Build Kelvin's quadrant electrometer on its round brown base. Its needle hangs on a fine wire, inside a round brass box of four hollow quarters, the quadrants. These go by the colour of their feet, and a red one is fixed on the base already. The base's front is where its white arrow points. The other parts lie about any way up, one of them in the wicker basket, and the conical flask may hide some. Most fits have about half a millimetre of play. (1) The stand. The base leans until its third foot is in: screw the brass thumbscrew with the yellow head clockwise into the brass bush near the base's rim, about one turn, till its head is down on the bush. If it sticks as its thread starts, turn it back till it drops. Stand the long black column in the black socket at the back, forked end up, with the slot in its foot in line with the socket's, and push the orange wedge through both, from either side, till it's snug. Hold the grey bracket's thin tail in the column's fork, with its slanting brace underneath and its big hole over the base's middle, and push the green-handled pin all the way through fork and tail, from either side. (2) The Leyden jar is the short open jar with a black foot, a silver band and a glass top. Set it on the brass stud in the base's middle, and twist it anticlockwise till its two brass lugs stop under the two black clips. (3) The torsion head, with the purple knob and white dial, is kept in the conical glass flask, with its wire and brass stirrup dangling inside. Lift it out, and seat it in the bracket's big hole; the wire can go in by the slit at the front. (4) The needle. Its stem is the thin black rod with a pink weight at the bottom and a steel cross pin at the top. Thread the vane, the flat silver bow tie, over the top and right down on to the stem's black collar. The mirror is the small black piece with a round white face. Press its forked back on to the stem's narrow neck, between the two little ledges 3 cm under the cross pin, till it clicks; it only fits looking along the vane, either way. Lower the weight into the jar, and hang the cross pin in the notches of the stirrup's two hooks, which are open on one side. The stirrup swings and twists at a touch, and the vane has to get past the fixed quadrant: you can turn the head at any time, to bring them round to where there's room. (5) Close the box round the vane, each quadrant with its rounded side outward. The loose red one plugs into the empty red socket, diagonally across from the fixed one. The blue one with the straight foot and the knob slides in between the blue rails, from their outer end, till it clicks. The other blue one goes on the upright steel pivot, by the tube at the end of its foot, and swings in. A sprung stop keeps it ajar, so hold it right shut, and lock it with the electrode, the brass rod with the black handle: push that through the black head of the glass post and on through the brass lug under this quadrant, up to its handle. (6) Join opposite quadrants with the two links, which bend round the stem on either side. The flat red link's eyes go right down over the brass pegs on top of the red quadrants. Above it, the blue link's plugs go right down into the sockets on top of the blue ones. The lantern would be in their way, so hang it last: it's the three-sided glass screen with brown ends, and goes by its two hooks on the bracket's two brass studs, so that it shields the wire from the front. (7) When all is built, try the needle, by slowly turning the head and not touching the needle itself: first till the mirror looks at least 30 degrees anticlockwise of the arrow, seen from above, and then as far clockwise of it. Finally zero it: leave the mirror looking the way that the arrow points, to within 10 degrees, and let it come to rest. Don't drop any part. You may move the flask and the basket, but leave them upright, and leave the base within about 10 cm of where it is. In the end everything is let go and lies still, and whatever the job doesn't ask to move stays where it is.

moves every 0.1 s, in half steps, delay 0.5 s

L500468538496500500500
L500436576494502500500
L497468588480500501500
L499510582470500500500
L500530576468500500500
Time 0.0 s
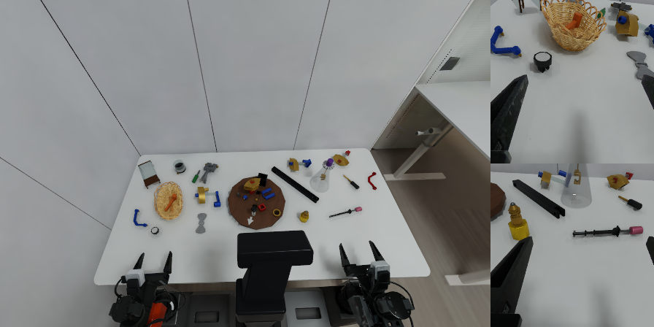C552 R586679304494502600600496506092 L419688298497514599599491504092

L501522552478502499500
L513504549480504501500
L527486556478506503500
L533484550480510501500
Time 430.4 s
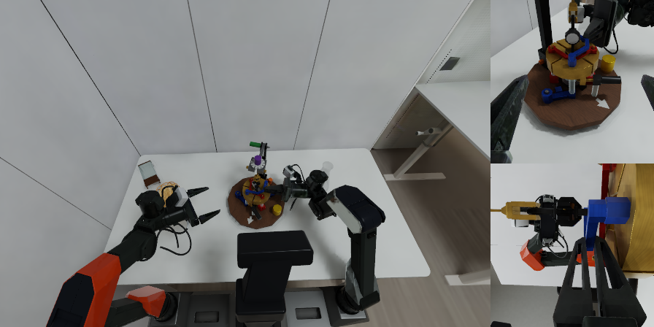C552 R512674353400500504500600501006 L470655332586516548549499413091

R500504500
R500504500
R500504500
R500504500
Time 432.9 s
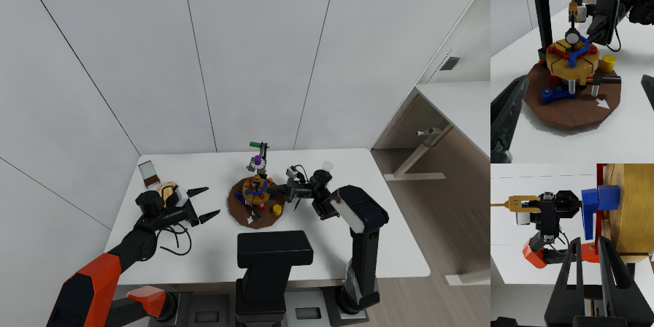C552 R516674352400501504501600498014 L470655332586516548549499413091

R516480501
R510482501506502500500
R506482500506502500500
R506480500508500502500
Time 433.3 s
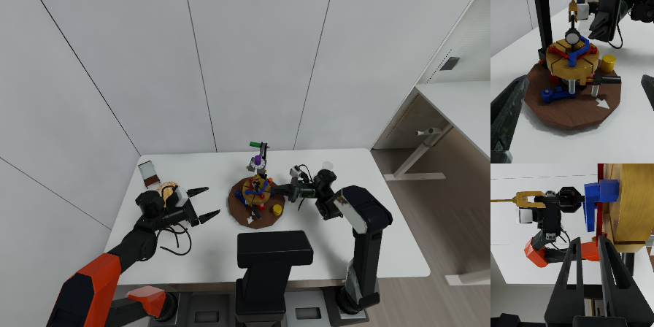C552 R519673352400501504501600498014 L470655332586516548549499413091

R504480500510500503500
R504484502508502502500
R504488502
R502492500
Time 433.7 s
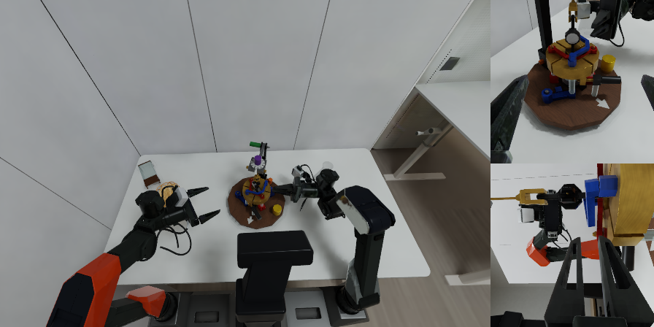C552 R521673352400501504501600495014 L470655332586516548549499413091

R502496500
hold
hold
hold
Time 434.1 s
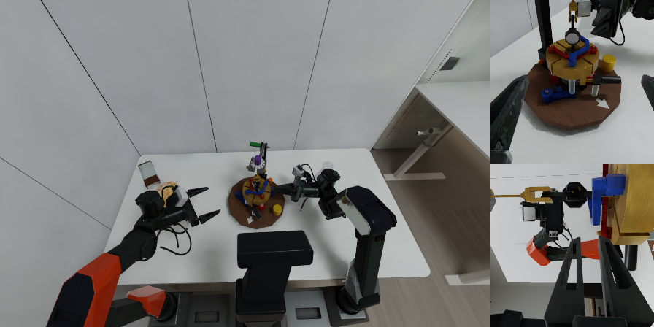C552 R521672352400500504500600498014 L470655332586516548549499413091

hold
L475510515492486502500
L452518527484474501500
L440524535478468503500
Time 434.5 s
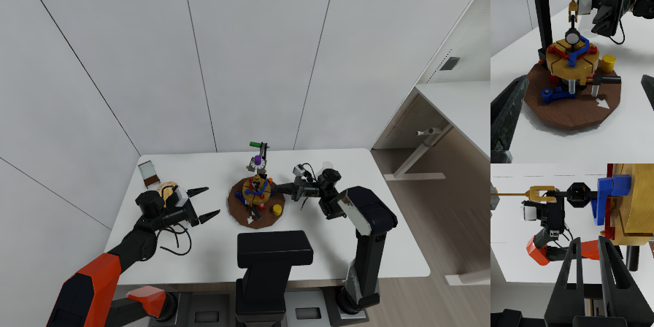C552 R521671352400500504500600499014 L470655332586516548549499413091

L438524535478466505500
L436522534480466505496
L438522533480468503500
L436522534480466503500
L436526536480466503500
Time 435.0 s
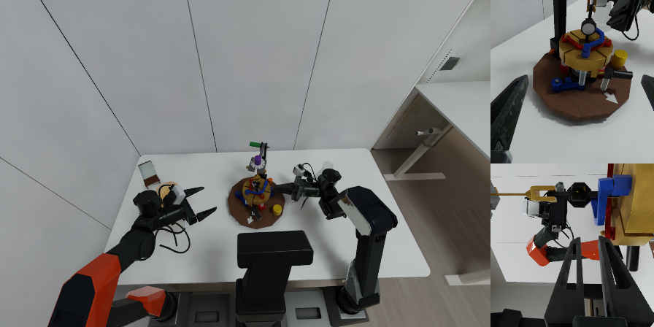C552 R521671352400500505500600500014 L464659335580521556558493419091

L438526535480468503500
L438528535480468505500
L436526534480466505495
L436526534480466503495
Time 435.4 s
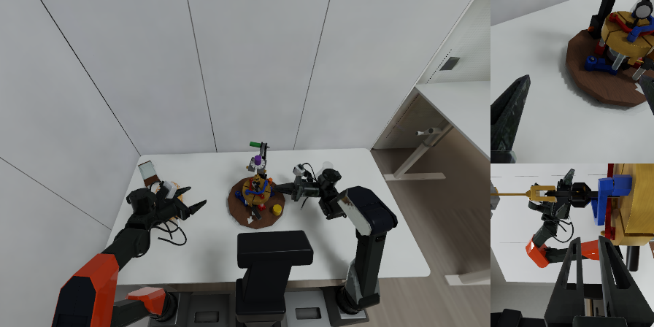C552 R521671352400500505500600500014 L452664342565533568575484436088

L438526537482466505495
L436528536482466505500
L438528535482468505500
L436528534480466505500
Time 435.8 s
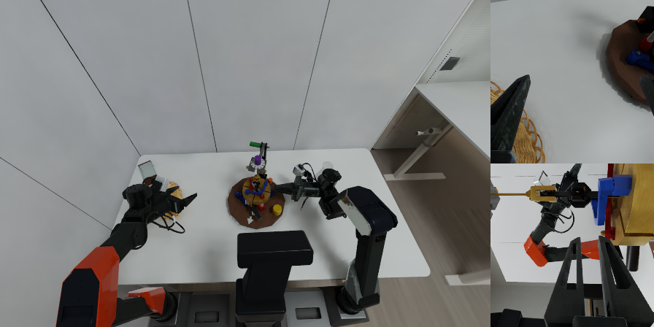C552 R521671352400500505500600500014 L440670349547545576588479458087

L463516522488480501500
L463516522490480503500
L446522527486472505500
L463516522490480503500
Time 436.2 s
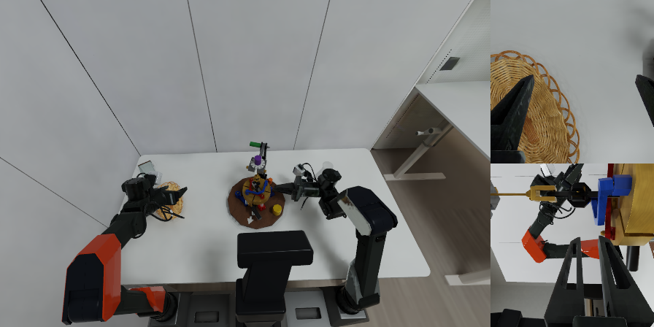C552 R521671352400500505500600500014 L427675356526556579596479483082

L461518522488480503500
L446520527486472505500
L461516524490480503500
L461520522490480503500
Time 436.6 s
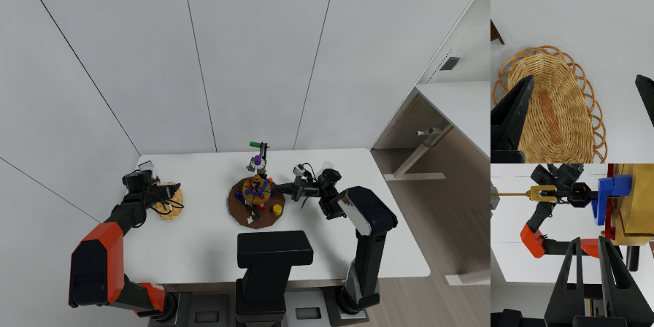C552 R521671352400500505500600500014 L417679361510564576598481503082

L446522527486472507500
L461518522490480505500
L461522524490482505500
L451520525488474507500
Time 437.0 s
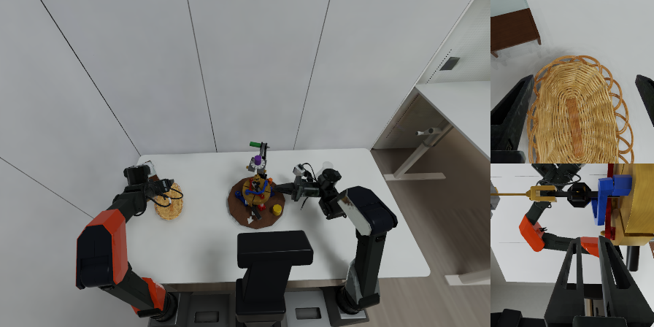C552 R521671352400500505500600500014 L408683366496570571597485520082

L459518524490480503500
L469520520492486504500
L467516518494484504500
L469518518492484504500
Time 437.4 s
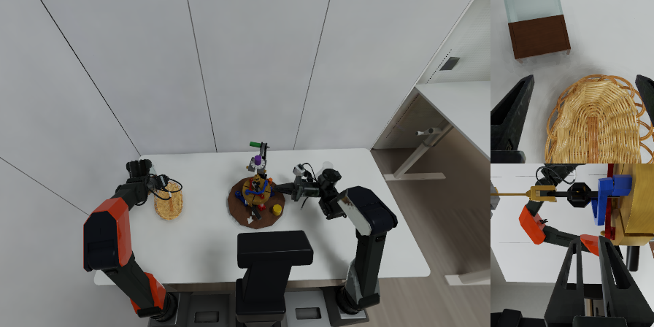C552 R521671352400500505500600500014 L400687370483575564593491535082

L475516515494488504500
L485514513
L489512509
L491512510
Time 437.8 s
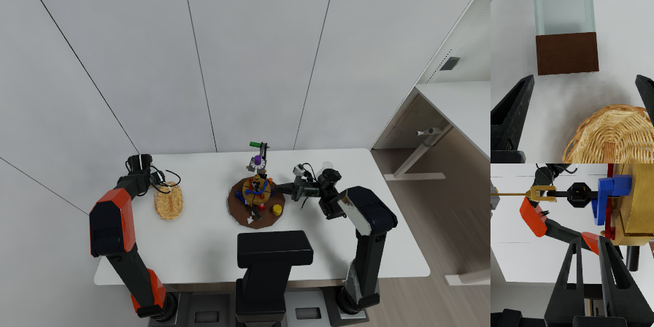C552 R521671352400500505500600500014 L392691374473578556588497547082

L491510512
L493510510
L491510510
L493508510
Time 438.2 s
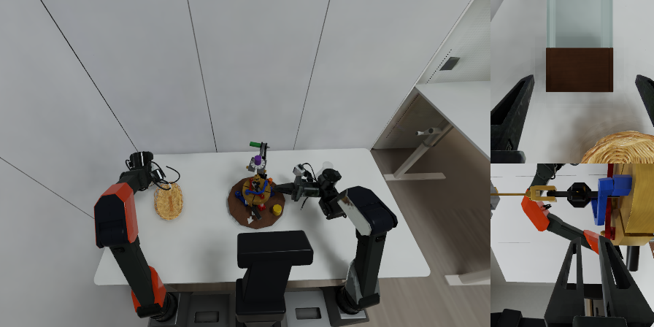C552 R521671352400500505500600500014 L388694377468579552585500553082

L496506506
L498500504
L498498502
hold
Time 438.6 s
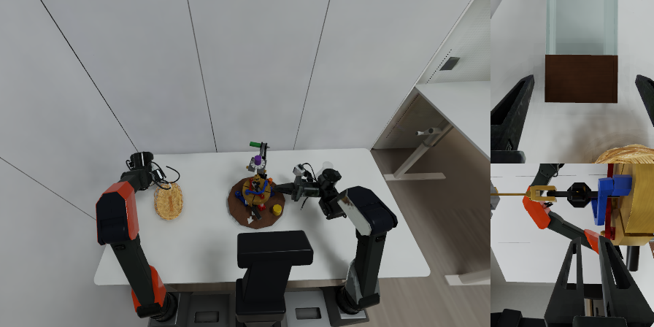C552 R521671352400500505500600500014 L387697378467579551584500554082

hold
hold
L492508508
L489518511500502500500
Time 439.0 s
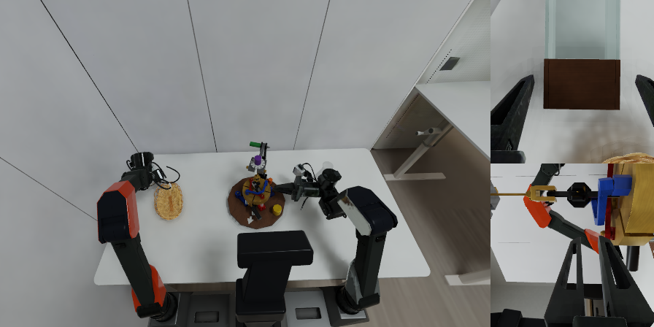C552 R521671352400500505500600500014 L387698379467579551584500554082

L489522511
L491518510
L494514508
L496514508
L496510508
L496512506
L496512508
